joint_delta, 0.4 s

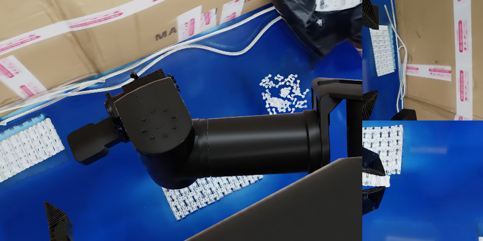R joints -27 -7 72 -81 48 66 81, 270 -5 20, -19 0 -98, 98 1 -19, 19. L joints 59 7 5 -144 5 26 -5, 271 230 196, 81 -10 -57, -12 -99 0, 95. Camera 154 16 963, 16 -8 -98, -42 -91 0

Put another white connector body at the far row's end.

R503497500496500501498515
